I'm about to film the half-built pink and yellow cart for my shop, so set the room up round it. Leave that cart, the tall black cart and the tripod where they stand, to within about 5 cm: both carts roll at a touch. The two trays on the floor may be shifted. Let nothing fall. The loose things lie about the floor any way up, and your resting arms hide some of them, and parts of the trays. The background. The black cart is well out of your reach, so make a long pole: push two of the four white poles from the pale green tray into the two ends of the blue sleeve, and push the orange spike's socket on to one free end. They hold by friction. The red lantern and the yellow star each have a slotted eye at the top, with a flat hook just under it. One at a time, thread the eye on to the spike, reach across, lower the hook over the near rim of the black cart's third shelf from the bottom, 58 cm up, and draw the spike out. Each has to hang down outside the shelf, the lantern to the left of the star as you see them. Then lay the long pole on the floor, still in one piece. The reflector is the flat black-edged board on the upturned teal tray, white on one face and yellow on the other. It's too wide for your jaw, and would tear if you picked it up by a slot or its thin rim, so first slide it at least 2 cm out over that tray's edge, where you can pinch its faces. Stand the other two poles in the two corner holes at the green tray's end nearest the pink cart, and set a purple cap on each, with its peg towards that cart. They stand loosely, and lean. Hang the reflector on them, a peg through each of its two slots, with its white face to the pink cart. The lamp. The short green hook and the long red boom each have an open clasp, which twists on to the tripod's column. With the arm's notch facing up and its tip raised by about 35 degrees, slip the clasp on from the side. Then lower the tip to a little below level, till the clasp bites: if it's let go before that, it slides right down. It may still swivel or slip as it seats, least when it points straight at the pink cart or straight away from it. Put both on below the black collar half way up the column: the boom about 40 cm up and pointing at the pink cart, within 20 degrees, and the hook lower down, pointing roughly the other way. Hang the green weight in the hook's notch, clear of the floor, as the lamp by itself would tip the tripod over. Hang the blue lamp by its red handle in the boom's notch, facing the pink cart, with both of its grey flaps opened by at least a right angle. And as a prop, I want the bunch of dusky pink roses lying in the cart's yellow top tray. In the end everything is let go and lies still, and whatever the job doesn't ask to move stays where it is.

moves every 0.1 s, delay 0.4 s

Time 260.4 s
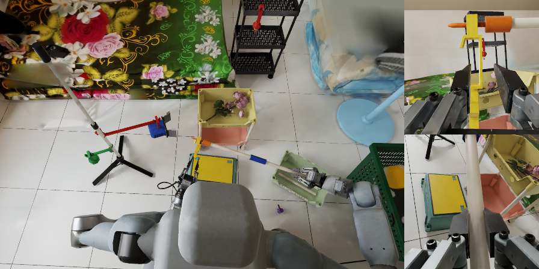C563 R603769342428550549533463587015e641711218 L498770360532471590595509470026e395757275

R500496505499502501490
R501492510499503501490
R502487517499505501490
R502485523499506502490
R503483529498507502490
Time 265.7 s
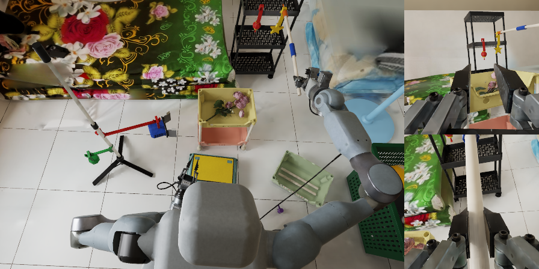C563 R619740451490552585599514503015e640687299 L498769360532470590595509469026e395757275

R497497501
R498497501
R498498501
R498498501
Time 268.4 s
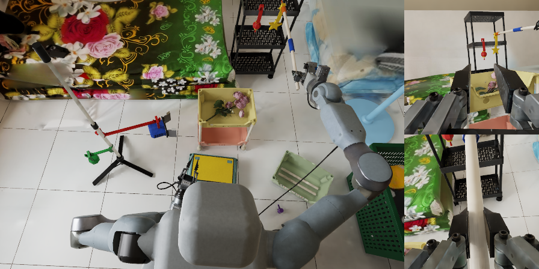C563 R620740460490552585599513503015e634685308 L498769360532470590595509469026e395757275

R502510509
R502515504
R501516501
R501516500
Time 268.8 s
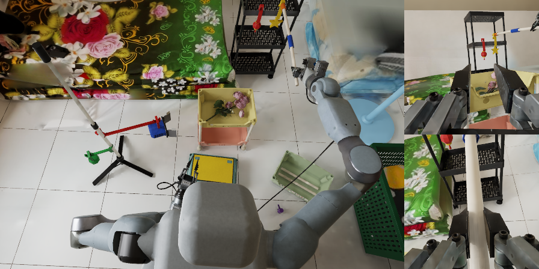C563 R620741467490552585599513503015e630687314 L498769360532470590595509469026e395757275

R500514500
R500512499
R500508499
R500508499
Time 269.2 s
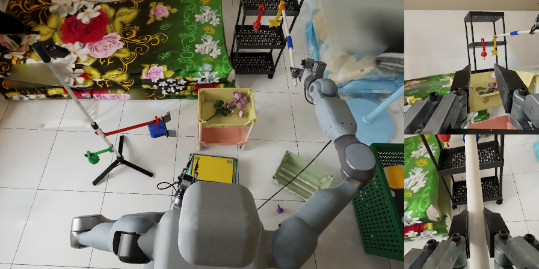C563 R620745468491552585599513503015e629688316 L498769360532470590595509469026e395757275

R500509499
R500511499
R500510499
R500507499
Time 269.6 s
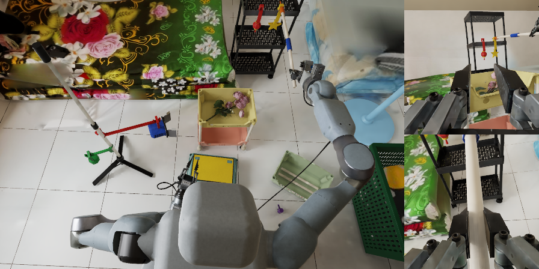C563 R620748468491552585599513503015e629689316 L498769360532470590595509469026e395757275

R500504500
R500503500
R500503499
R500503499
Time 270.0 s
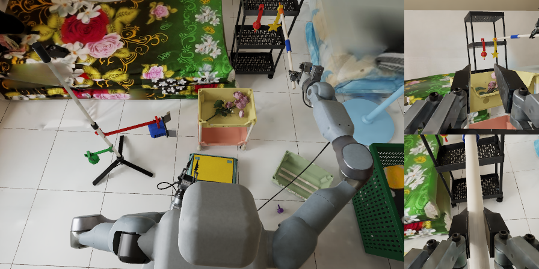C563 R620750467491552585599513503015e629690316 L498769360532470590595509469026e395757275

R501503499
R501503499
R500503499
R500503499
R501503499
R501503499
R501503499
R500503499
R500503499
R501503499
R501503499
R500502499
R500502500
R501502500
R501502499
R500502499
R500502499
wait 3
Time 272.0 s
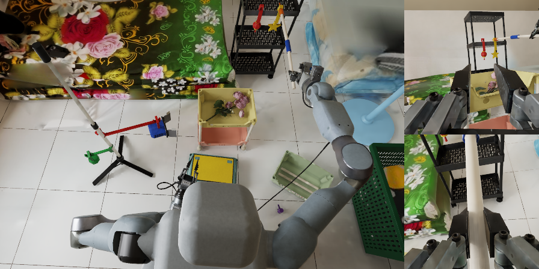C563 R620750468490552585599513503015e629690316 L498769360532470590595509469026e395757275

hold
hold
hold
hold
hold
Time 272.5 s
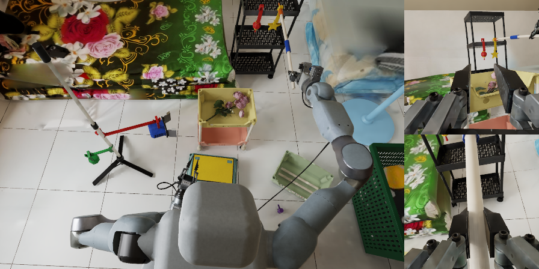C563 R620750467490552585599513503015e629690316 L498769360532470590595509469026e395757275

hold
R500501494
R500501488
R500500484
R498498485
R498498485
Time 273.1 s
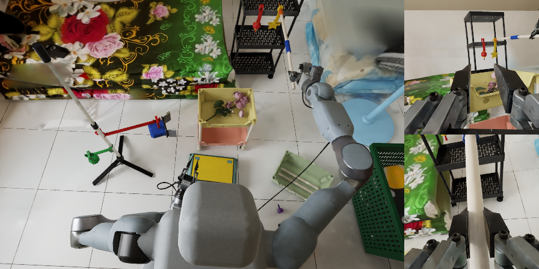C563 R620752466491552585599513503015e630690314 L498769360532470590595509469026e395757275

R498498485
R498498483
R497498483
R497498488
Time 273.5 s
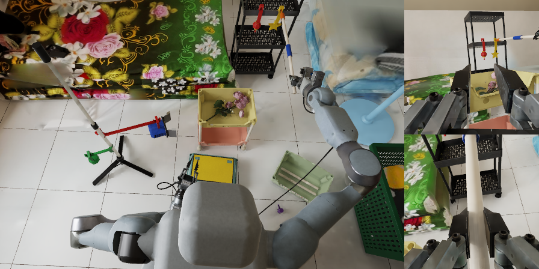C563 R621752460491552585599514502015e634690310 L498769360532470590595509469026e395757275

R497498491
R498497491
R499497491
R499497492
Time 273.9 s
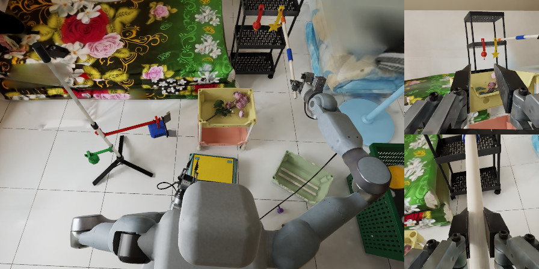C563 R621753454491553585599514502015e638690304 L498769360532470590595509469026e395757275

R499498493
R500498493
R499498494
R499497496
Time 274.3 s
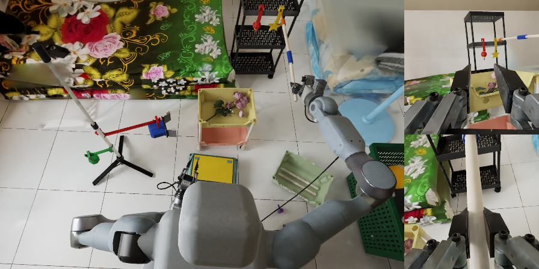C563 R621753450491552585599514503015e640690300 L498769360532470590595509469026e395757275

R499497498
R500496500e501504498
R500497501
R499498501
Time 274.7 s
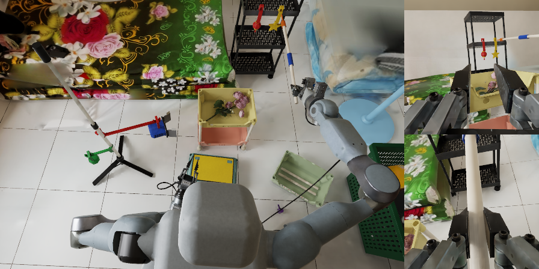C563 R620753447491553585599514503015e641690298 L498769360532470590595509469026e395757275

hold
hold
hold
hold
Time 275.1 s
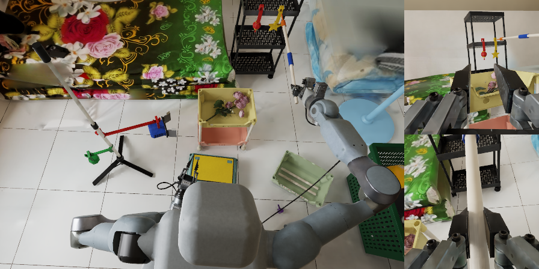C563 R621753447491552585599513503015e642691298 L498769360532470590595509469026e395757275

hold
R499514495499503500490
R498528490499505499490
R494531488498503500490
R494533487498503500490
R497533488499504499490
R496531488498503500490
R496533487498503500490
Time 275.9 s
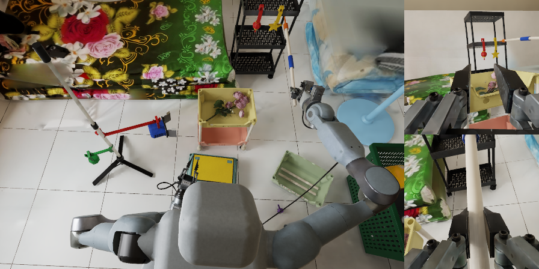C563 R620760445495553584599513498015e642693297 L498769360532470590595509469026e395757275

R497533487499505499490
R496532487498504499490
R494533487497503500490e500515501
R494533489498504500490e499516502
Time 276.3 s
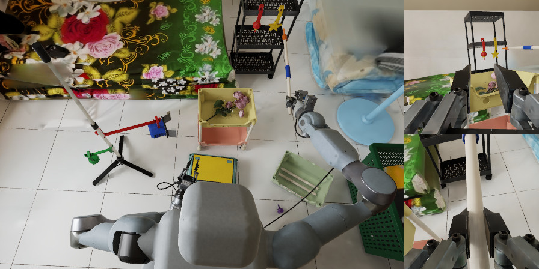C563 R620772441502554584599511491015e642696297 L498769360532470590595509469026e395757275

R494530489499503500490
R494531488498503500490
R495533488498504499490
R494531489498503499490
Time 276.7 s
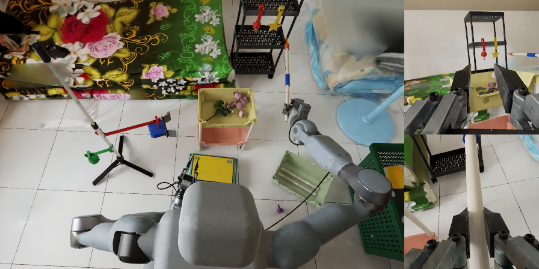C563 R620783436507556583598510485015e642700298 L498769360532470590595509469026e395757275

R494533488498503500490
R496533488499504500490
R495531489499504499490
R496532488498504499490
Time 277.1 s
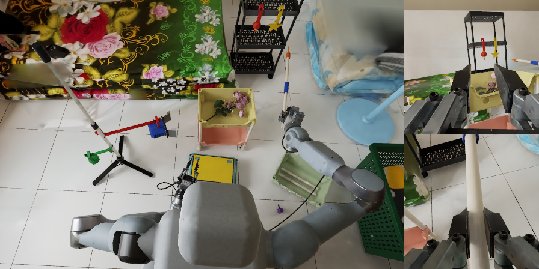C563 R618796432512557581597509479015e641705300 L498769360532470590595509469026e395757275

R496534488498504500490e494519505
R497531489498503500490e495518503
R497532488498504499490
R497532489499505499490
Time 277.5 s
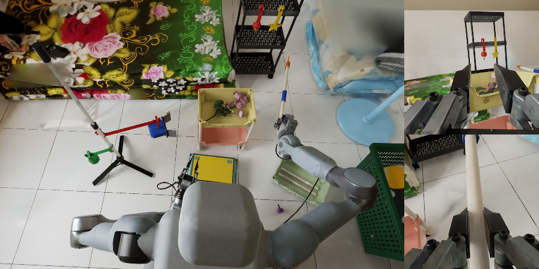C563 R617806428517558580596508474015e639709302 L498769360532470590595509469026e395757275

R495530489499503500490
R497531488498503499490
R499533488498505499490
R496530489499504499490
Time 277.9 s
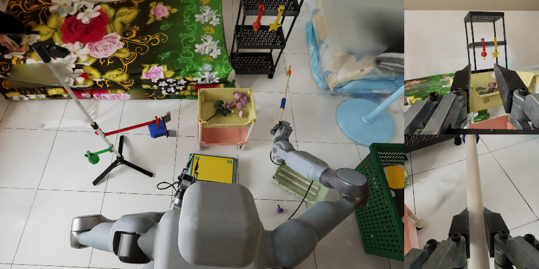C563 R616818424522559578595506468015e636716305 L498769360532470590595509469026e395757275

R497532488499504499490e491522502
R498534487498504499490e489524502
R497531488498504500490
R498530489499504500490
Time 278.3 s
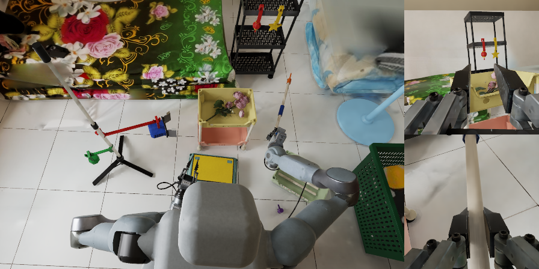C563 R615830419527560575593505463015e632722307 L498769360532470590595509469026e395757275

R498532489499505499490
R498530489498504499490
R498531492
R500534494500502499490
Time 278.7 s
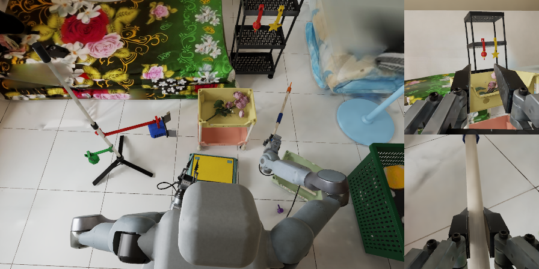C563 R614843414533561572590503457015e627731309 L498769360532470590595509469026e395757275

R500532493499502499490
R499532496e484526497
R501530500e483527495
R502531498
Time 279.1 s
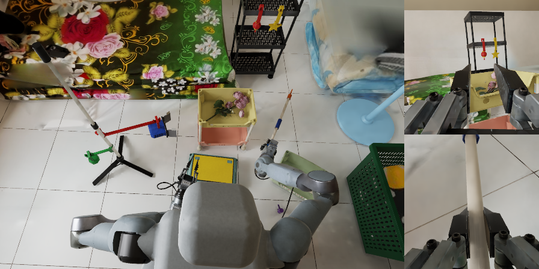C563 R614854412536561571589502454015e622738310 L498769360532470590595509469026e395757275

R501519498
R502514500
R501514501
R499516500
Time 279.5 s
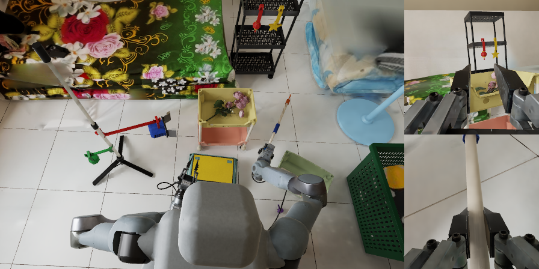C563 R613866411536562570588501453015e616746310 L498769360532470590595509469026e395757275

R500513499
R500510500
R499509500
R499508500
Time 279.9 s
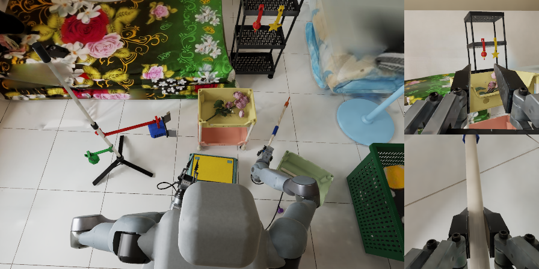C563 R613872411536562570588501453015e612751310 L498769360532470590595509469026e395757275

R499508500
R500508500
R499506500
R499503500
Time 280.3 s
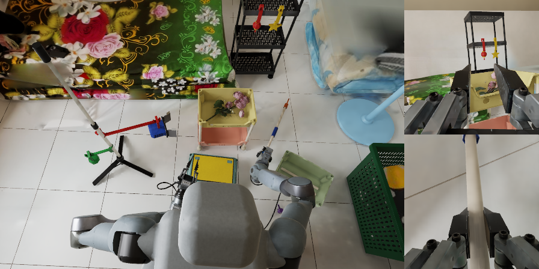C563 R614875411537562570588501453015e608754309 L498769360532470590595509469026e395757275

hold
R498501500
R498501500
hold
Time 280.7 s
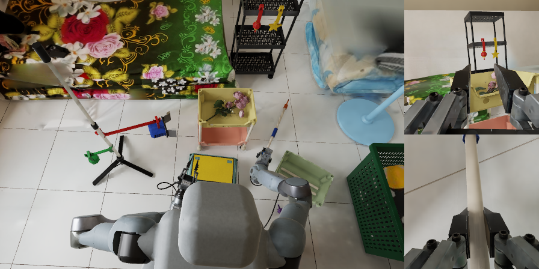C563 R614877411537562570588501453015e607755309 L498769360532470590595509469026e395757275

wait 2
R499503500
R499506500
R500506499
R501506499
R501506500
R500506500
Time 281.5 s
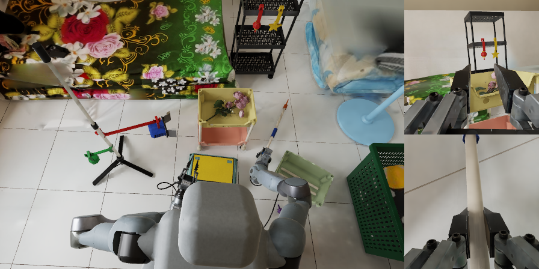C563 R613878411536562570588501453015e605756309 L498769360532470590595509469026e395757275

R501506500
R502506500
R502505500
R501506500
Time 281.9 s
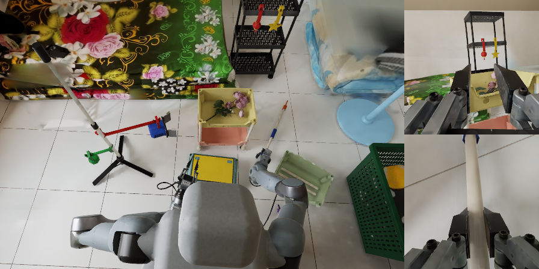C563 R613880411536562570588501453015e603758309 L498769360532470590595509469026e395757275

R501507500
R501506499
R502502499
hold
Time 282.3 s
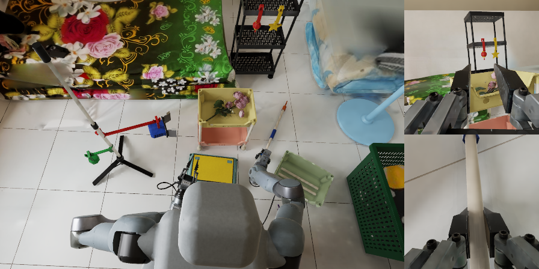C563 R613883411536562570588501453015e600760309 L498769360532470590595509469026e395757275

hold
hold
R500500501500501500528
R500500501500501500528
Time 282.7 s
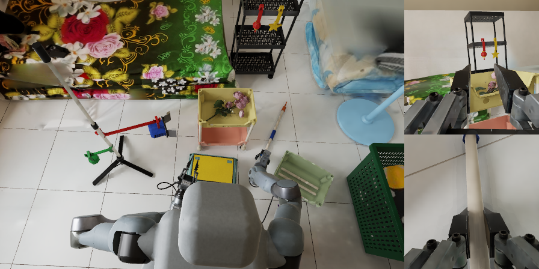C563 R613884411536562570588501453015e598761309 L498769360532470590595509469026e395757275

R500500500500500500524
R501500500500500500508
hold
hold
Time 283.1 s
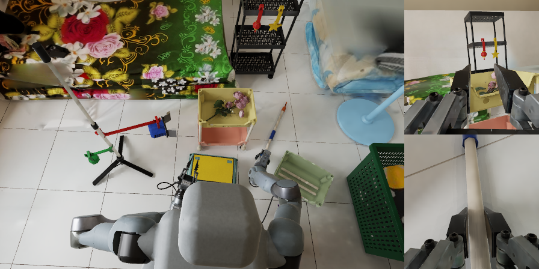C563 R613884411537562570588501453035e598761309 L498769360532470590595509469026e395757275

hold
hold
R493486487
R486472474
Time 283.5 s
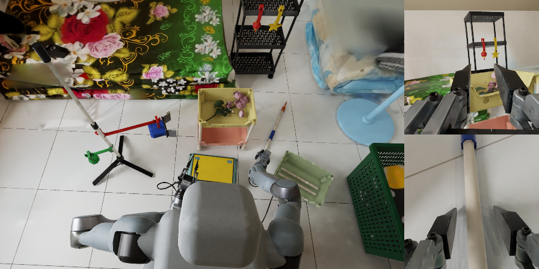C563 R613884411537562570588501453042e602759309 L498769360532470590595509469026e395757275

R479463471
R472462474500498502500
R479476486e523486490
R489492495e509498492
R498500498
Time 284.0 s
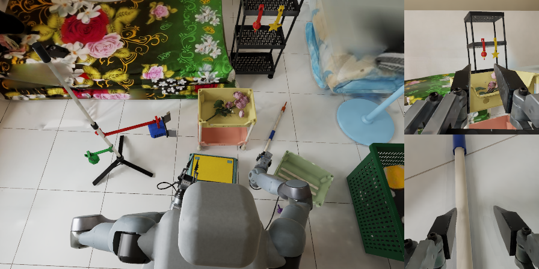C563 R611873401539561569587500451042e611754307 L498769360532470590595509469026e395757275

R502501497
R501500498
R501501499
hold
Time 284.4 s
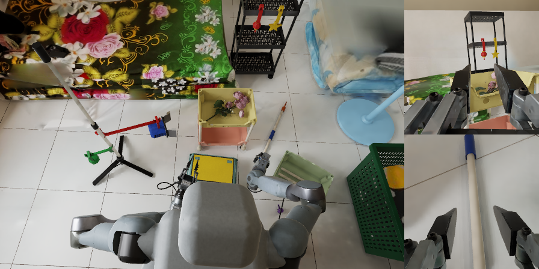C563 R607869400536562570588502453042e617750305 L498769360532470590595509469026e395757275

hold
hold
hold
hold
hold
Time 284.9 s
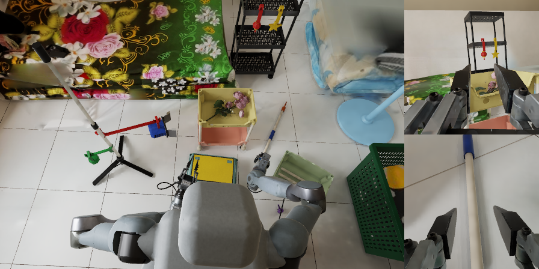C563 R607869399537562570588501452042e618750305 L498769360532470590595509469026e395757275

hold
R500498501e501500499
R499495506502501501500e500501499
R499490513504504502500e498503499
R499485519505506502500e495506499
R498479525507508503500e493508499
R501476527508510504500e492509498
R506473527508512505500e491511497
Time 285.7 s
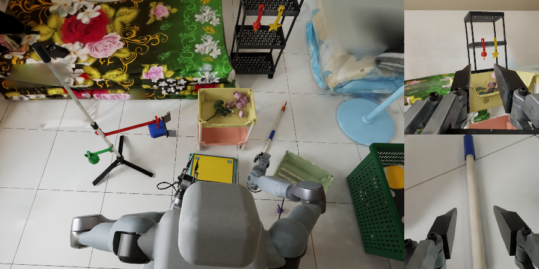C563 R607868401538561570587503451042e617751304 L498769360532470590595509469026e395757275

R512471526509514505500e490512496
R518471524509516505500e489513496
R524474518509518506500e487514495
R531476511508520507500e487515494
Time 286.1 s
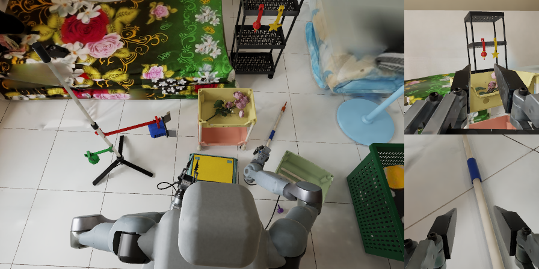C563 R608858412544555571580513441042e614754304 L498769360532470590595509469026e395757275

R539480502507522507500e487515493
R544485494506524507500e485516492
R547492484505525508500e484516492
R549500474503525508500e485515491
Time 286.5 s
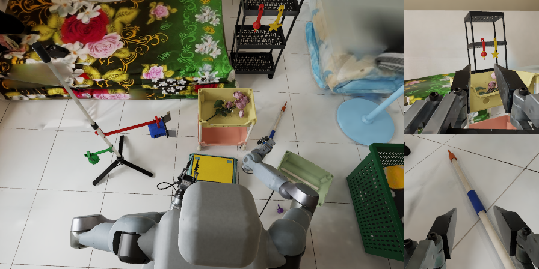C563 R619846420558551564559528424042e609760301 L498769360532470590595509469026e395757275

R550508463502526508500e485515490
R547515454500526509500e484514490
R543521446499526509500e485514489
R538525441498525509500e485513490
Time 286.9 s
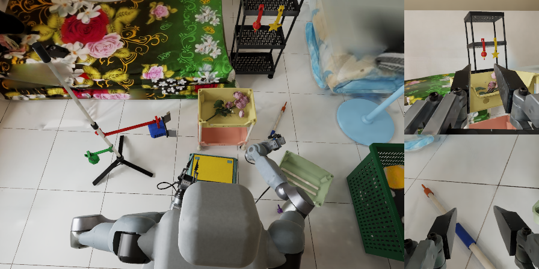C563 R635842416570553548532536413042e604766298 L498769360532470590595509469026e395757275

R531530436497524509500e485512490
R525532434496523508500e486511490
R519532434496522508500e487509491
R512530438496520508500e488508492
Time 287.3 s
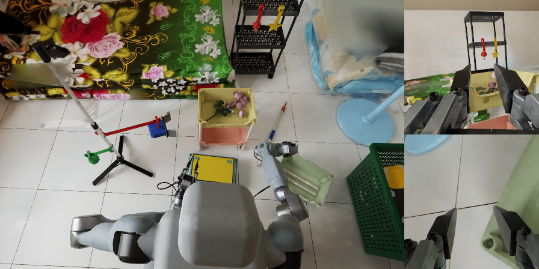C563 R654850394576562518492537407042e597771294 L498769360532470590595509469026e395757275

R507527442496517507500e490507492
R503524450496514506500e491506493
R500520458496511505500e493505495
R499515470498509503500e495503497
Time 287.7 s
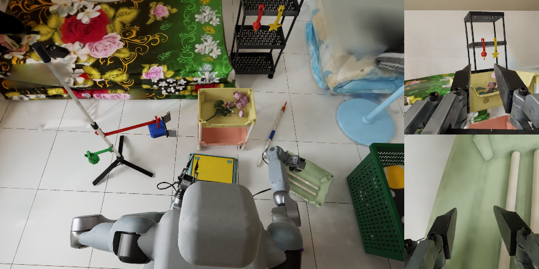C563 R662860372572570495465530411042e593775291 L498769360532470590595509469026e395757275

R498509482499505502500e497502498
R498504493e498501499
hold
hold
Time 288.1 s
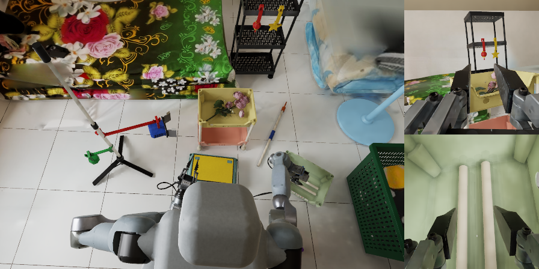C563 R663868355565573481449523417042e590777288 L498769360532470590595509469026e395757275

hold
hold
hold
hold
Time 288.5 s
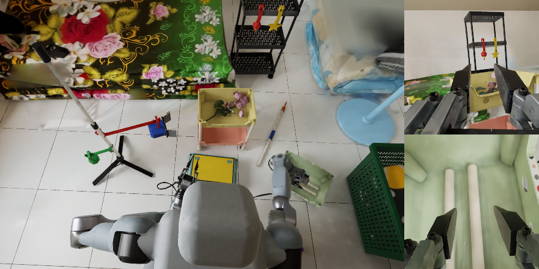C563 R662870353564574479448522418042e590777288 L498769360532470590595509469026e395757275

hold
R510510497500500500487
R519518493500500500487
R521520489499501500491
R519516490
R510509495
R509507496
R510508497
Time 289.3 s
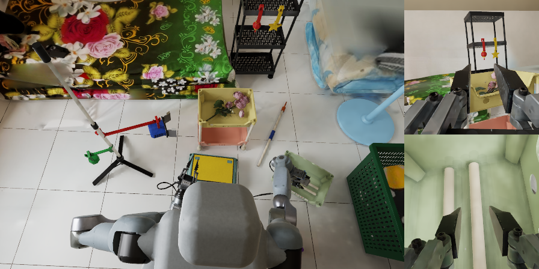C563 R667875351564574480448522418030e590776290 L498769360532470590595509469026e395757275

R510508496
R508507496
R507505497
R508504497
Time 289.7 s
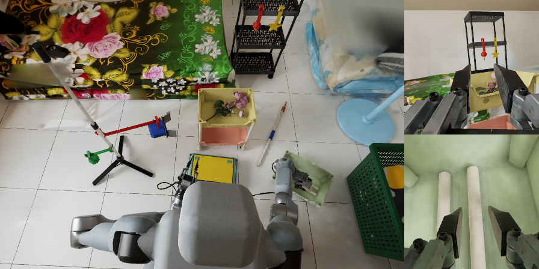C563 R671879350564574479448522418030e592773294 L498769360532470590595509469026e395757275

R508504497
R506504497
R504503498500501500491
R502503498500501500491
